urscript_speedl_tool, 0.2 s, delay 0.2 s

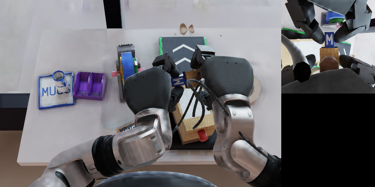R 115 521 339, -29 84 47, -17 -53 83, 44, tips -13 49 128, -14 102 126, -47 34 57. L 70 528 336, 69 54 49, -17 -53 83, 17, tips 23 66 119, 27 90 124, 51 33 44. Camera 694, 0 86 51, 100 0 0

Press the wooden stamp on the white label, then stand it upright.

speedl(in_tool([-0.005, 0.004, -0.001, -0.01, -0.01, 0.03]), a=5) # right
rq_move(255) # right
set_thumb([0.000, 0.000, 0.000]) # right
set_index([0.000, 0.000, 0.000]) # right
set_middle([0.000, 0.000, 0.000]) # right
speedl(in_tool([0.000, -0.004, 0.002, 0.03, 0.00, -0.01]), a=5) # left
rq_move(255) # left
set_thumb([0.000, 0.000, 0.000]) # left
set_index([0.000, 0.000, 0.000]) # left
set_middle([0.000, 0.000, 0.000]) # left
